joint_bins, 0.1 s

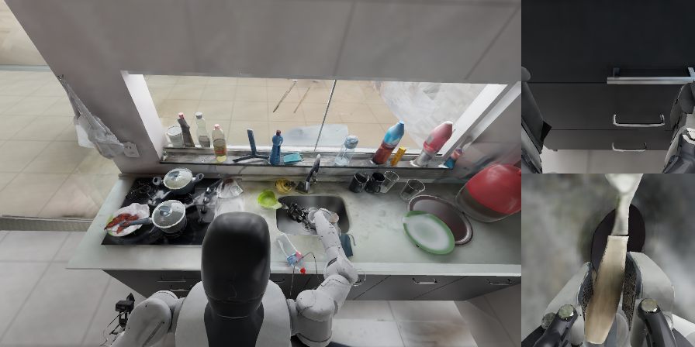R joints -34 -49 41 -52 -70 -45 13, 613 -311 103, 55 44 -71, 81 -50 31, 23. L joints -37 53 83 -79 54 -13 55, 153 505 66, 98 -1 -20, -1 -100 0, 100. Camera -114 -54 1291, 67 -2 -74, 0 -100 3

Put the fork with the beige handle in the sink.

130 122 123 142 120 130 116 0 128 128 128 128 128 128 128 213
